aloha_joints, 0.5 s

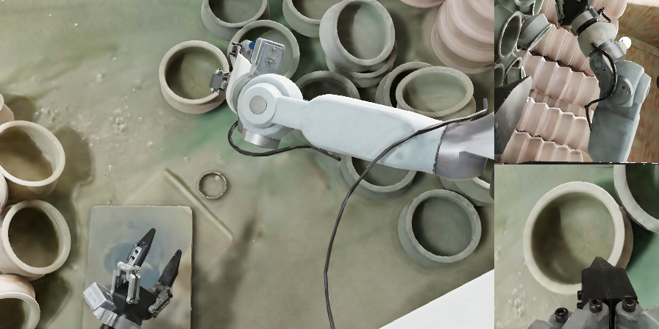R joints -28 65 -33 73 106 5 47, 611 -125 144, 60 2 -80, -48 -78 -39, 0. L joints 87 -52 -9 -91 -119 35 28, 339 89 266, 64 -77 -3, 31 22 93, 90. Camera 120 56 1202, 28 -14 -95, -43 -90 0
[1.517, -0.911, -0.157, -1.581, -2.078, 0.617, 0.492, 0.89, -0.491, 1.128, -0.569, 1.280, 1.844, 0.085, 0.825, 0.00]

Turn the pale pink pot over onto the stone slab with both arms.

[1.517, -0.911, -0.157, -1.581, -2.078, 0.617, 0.492, 0.89, -0.455, 1.205, -0.509, 1.205, 1.952, 0.092, 0.981, 0.51]
